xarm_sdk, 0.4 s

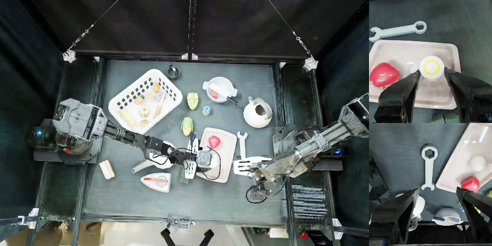R -75 -231 124, 30 2 -95, -6 100 0, 59. L -83 -89 70, -6 -77 -63, -99 11 -4, 37. Camera -233 18 1056, 30 0 -95, 3 -100 1
right.set_servo_cartesian([-75.4, -230.5, 123.8, -179.8, 17.6, -176.3])
right.set_gripper_position(841)
left.set_servo_cartesian([-82.9, -89.0, 70.2, -176.7, -50.6, -98.8])
left.set_gripper_position(537)

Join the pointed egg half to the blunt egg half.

right.set_servo_cartesian([-73.1, -136.7, 82.7, -181.4, 17.8, -153.6])
right.set_gripper_position(850)
left.set_servo_cartesian([-34.5, -32.7, 76.5, -178.9, -52.1, -127.6])
left.set_gripper_position(287)
